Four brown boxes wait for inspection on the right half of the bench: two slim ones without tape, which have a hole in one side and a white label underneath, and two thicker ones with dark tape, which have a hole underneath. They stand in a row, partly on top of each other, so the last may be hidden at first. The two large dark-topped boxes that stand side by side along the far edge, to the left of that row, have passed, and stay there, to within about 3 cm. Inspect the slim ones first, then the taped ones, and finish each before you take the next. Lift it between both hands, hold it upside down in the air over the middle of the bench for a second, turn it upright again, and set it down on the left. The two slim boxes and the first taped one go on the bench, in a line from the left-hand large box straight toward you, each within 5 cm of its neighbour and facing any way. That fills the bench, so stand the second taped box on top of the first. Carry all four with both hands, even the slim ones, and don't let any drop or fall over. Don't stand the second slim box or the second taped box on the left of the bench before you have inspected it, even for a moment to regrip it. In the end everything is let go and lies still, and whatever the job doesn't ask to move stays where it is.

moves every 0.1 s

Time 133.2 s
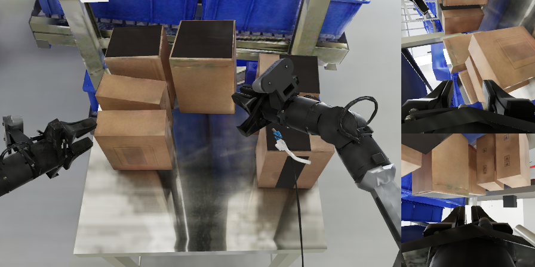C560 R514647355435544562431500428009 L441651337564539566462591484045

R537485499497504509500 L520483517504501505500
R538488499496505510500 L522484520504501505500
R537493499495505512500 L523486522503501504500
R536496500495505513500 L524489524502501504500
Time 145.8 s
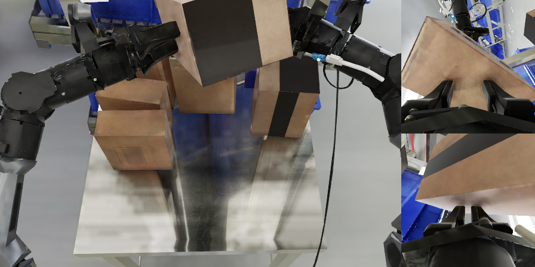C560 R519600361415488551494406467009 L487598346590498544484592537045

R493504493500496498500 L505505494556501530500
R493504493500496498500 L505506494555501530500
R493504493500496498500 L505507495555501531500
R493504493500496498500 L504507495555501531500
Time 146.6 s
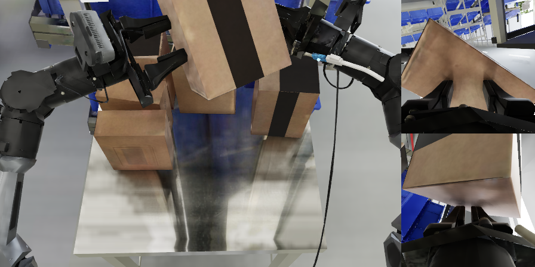C560 R519600361415488551494406467009 L487599346590498544458468585045

R493504493500496498500 L504506496555500530500
R493504493500496498500 L504505495555500530500
R493504493500496498500 L504505495537501521500
R493504493500496498500 L505505494519503512500
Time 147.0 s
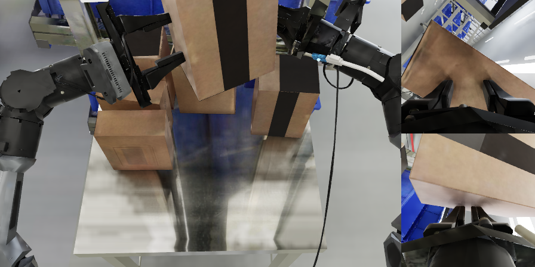C560 R519600361415488551494406467009 L486599347589498545472420553045

R493504493500496498500 L505505493505503506500
R493504494500497498500 L506505493500504504500
R493504494500497498500 L506505493499504503500
R493504494500497498500 L506505493499504503500
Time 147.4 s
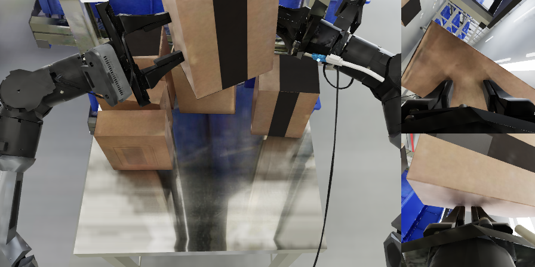C560 R519600361415488550494406467009 L486599347589498546473418550045

R494504494500497498500 L506505492499504502500
R493504494500497498500 L506505492499504502500
R493504494500497498500 L507505492499504503500
R494504494500497498500 L506505492498504502500
R494504494500497498500 L506505492498504502500
R493504494500497498500 L507505492498504502500
R494504494500497498500 L507505492498504502500
R494504494500497498500 L507505492498504502500
R493504494500497498500 L507505492498504502500
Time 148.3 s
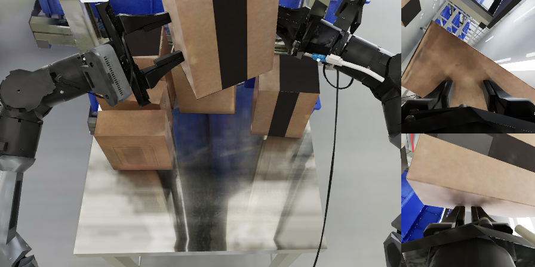C560 R519600361415488550494406467009 L486599347589499546473417550045

R494504494500497498500 L507505492498504502500
R494503494500497498500 L507505492498504502500
R493504494500497498500 L507505492498504502500
R494504494500497498500 L507505492498505502500
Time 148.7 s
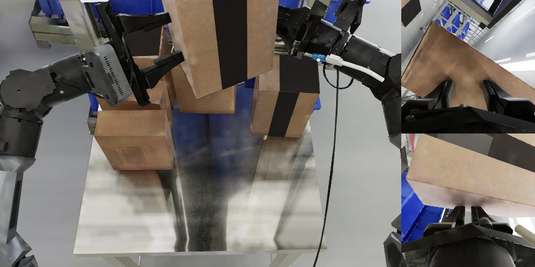C560 R519600361415488550494406467009 L486599347589499546473417550045

R494503494500497498500 L507505492498504502500
R494503494500497498500 L507505492498504502500
R494503494500497498500 L507505492498505502500
R494504494500497498500 L507505492498504502500
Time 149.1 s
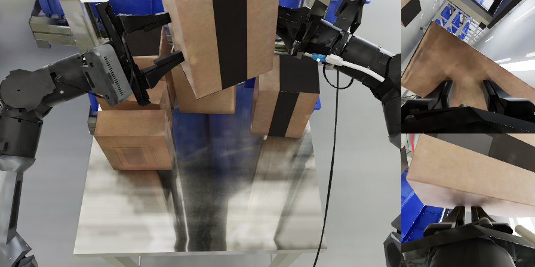C560 R519600361415488550494406467009 L486599347589499546473417550045

R493504494501497498500 L507505492480505493500
R494504494501497498500 L507505492463506484500
R494504494501497498500 L507505492449507477500
R494504494501497498500 L506504492443507475500
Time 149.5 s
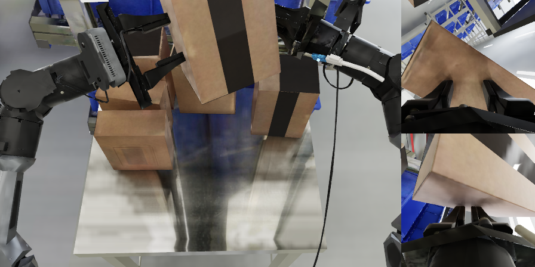C560 R519600361415488550494406467009 L486600346589500545462446575045

R494504494501497498500 L506503493441506473500
R494504494500497498500 L506503494441506473500
R493504494501497498500 L505502495442505473500
R493504494501497498500 L505502495442505473500
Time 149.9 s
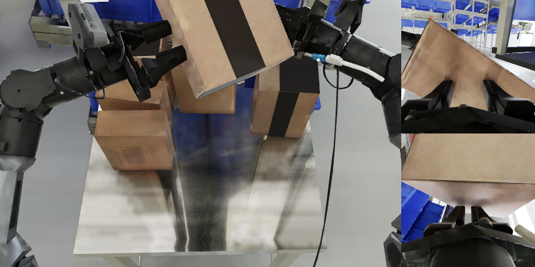C560 R519600361415488551494406467009 L487599346590500543457514589045

R494504494501497498500 L505503496442505473500
R493504494501497498500 L504504496443504474500
R493504494501497498500 L504504496443504474500
R493504494501497498500 L504503496443504474500
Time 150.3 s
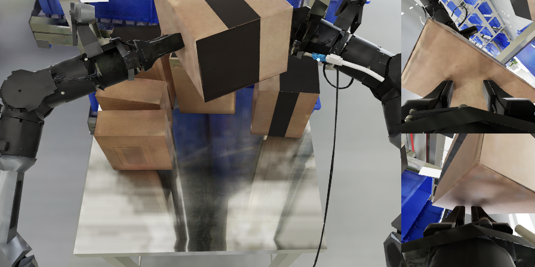C560 R519600361415488551494406467009 L487599346591500542472575560045

R493504493501496498500 L504503496443503474500
R493504493500496498500 L504503496443504474500
R493504493501496498500 L504503494443504474500
R493504493501496498500 L505503492444505474500
